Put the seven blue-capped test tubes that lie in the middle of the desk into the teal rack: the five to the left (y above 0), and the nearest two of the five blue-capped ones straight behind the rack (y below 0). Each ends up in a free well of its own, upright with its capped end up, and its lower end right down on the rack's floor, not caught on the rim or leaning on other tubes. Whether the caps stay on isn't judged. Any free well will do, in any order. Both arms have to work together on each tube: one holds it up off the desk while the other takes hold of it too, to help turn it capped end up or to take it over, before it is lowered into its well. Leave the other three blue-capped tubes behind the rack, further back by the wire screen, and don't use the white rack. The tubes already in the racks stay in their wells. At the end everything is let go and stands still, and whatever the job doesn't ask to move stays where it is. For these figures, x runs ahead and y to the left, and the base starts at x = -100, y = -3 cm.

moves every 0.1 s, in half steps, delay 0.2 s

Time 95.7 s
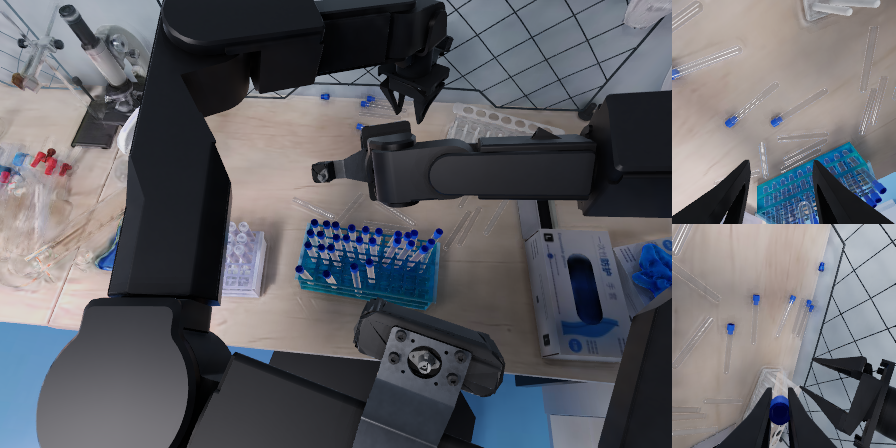C565 R513626336495577563491437577011e590565296 L528641369506599484574485434062e460569341

R505494420472504523490e540492475 L472526493511526494500
R506496417471502521490 L468526494508524493500e465496498
R503490420472502523490 L466530495509524495500e467496497
R503494420470504524490 L464526496509524497500
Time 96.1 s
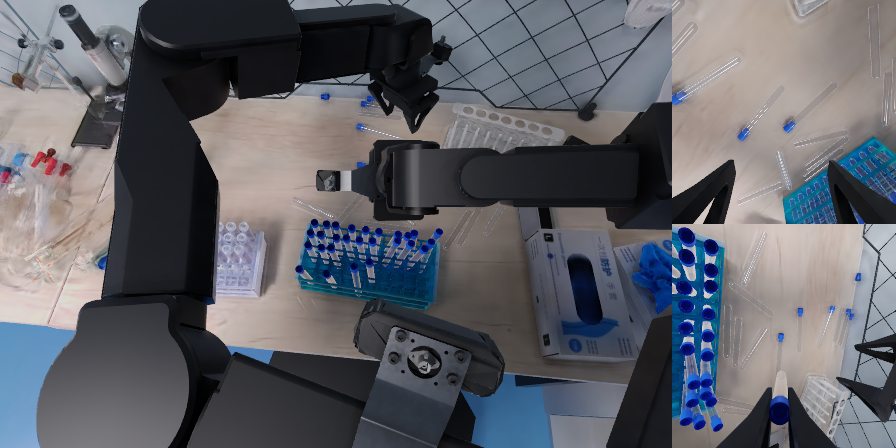C565 R513625322484587546504454589011e597565293 L525645368511599489558485420065e453571341

R502504416468504524490 L470518498512526493500
R501504415469502526490 L468524499511524494500
R504502416470502524490e544530474 L468532494509524495500
R504500416470504524490e541532472 L470536494509524495500
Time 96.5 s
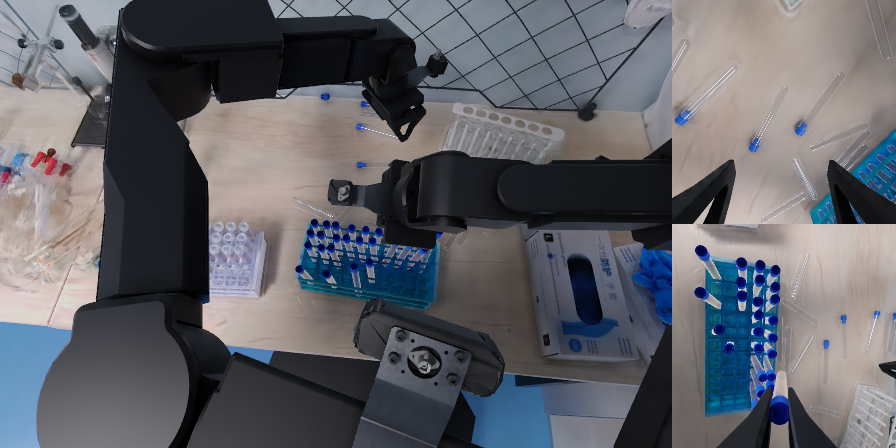C565 R513624307470591527514476596011e605570289 L522648367516599494542488410065e448571341

R504510422477502519490 L474538492507524495500
R504524428482500515490 L477534496508524497500
R503520450488498507490 L480526499506514500500
R503526480494496502490 L483524500504510499500
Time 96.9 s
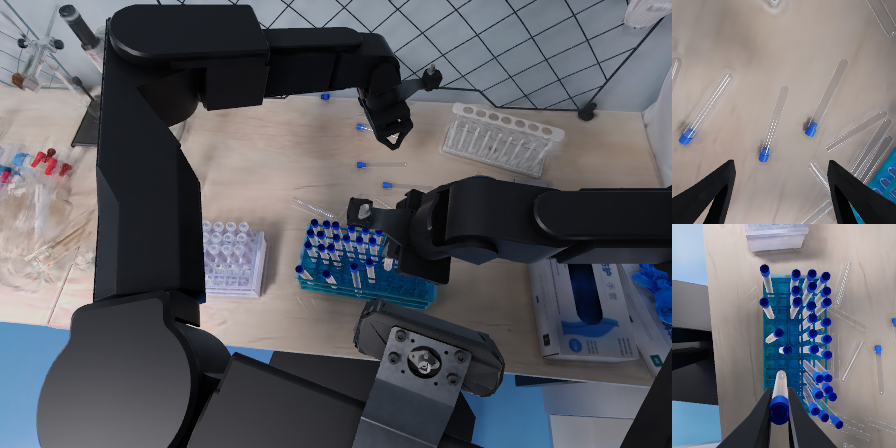C565 R513626294458590513520495598011e611576285 L521653366521598497523492403065e445574341

R503532503 L484524502506514498500
R505540509 L481528500504512499500
R506532511 L482522502504508501500
R507526512 L481518505506508500500
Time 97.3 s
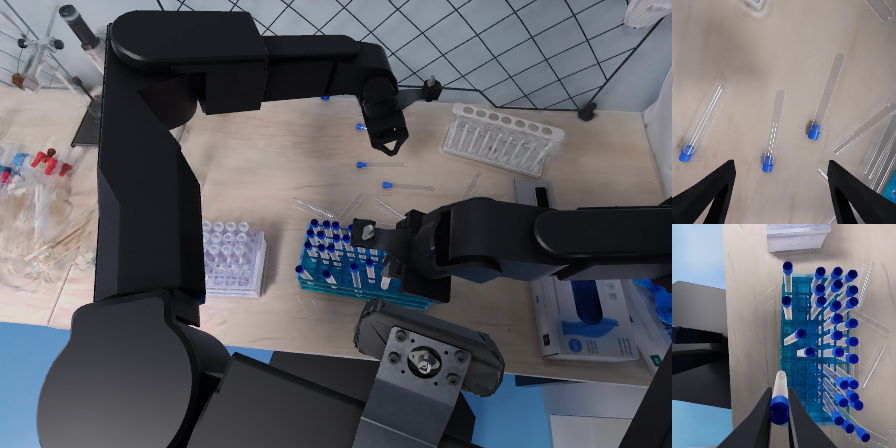C565 R512630291456589511517497599011e612580285 L521656365524597497513494401065e444575341

R506524511 L482516504506510500500
R508524510 L482518502504508501500
R507524508 L484518504503508501500
R507520508e505522496 L482516504503508501500
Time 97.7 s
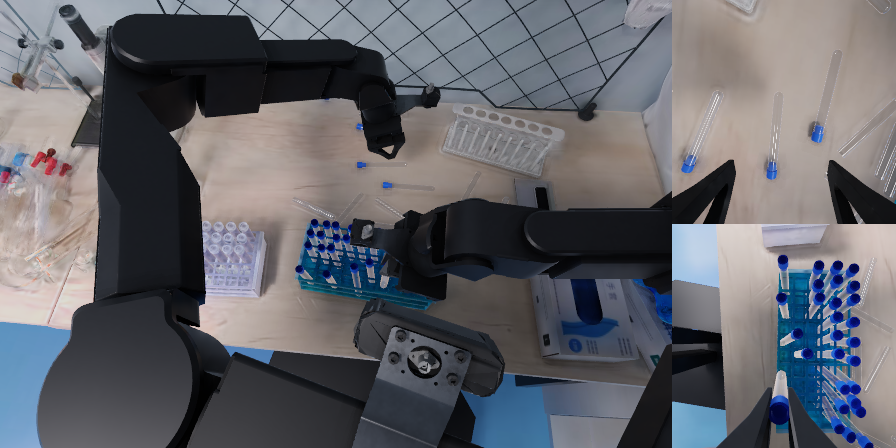C565 R512634293456589510517497599011e612583285 L521657365526596499506497400065e444576341

R505520507e503522497 L483516511504508501500e485516499
R505518507 L482516509506508500500e485516499
R505512507 L486512507
R506508504 L486502509
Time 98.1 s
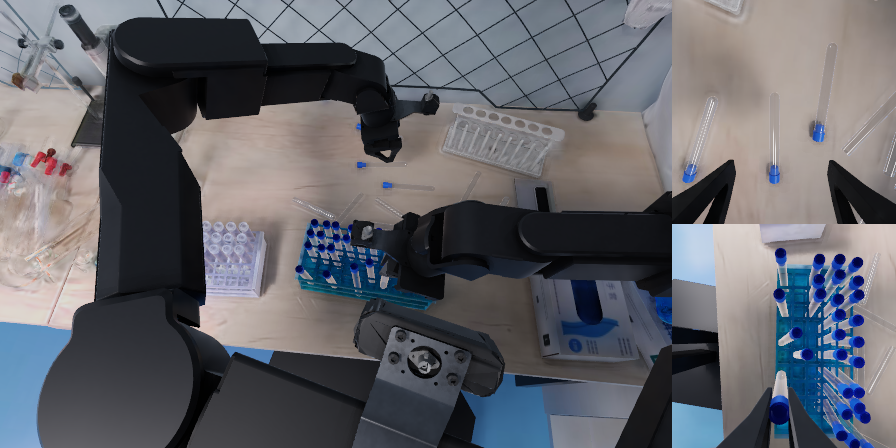C565 R512636294456589510517497598011e612585285 L521660365527596499498499400065e443578341

R505508502 L490498508
R505508502 L492498507
R505508502 L492498507
R505508502 L495498504
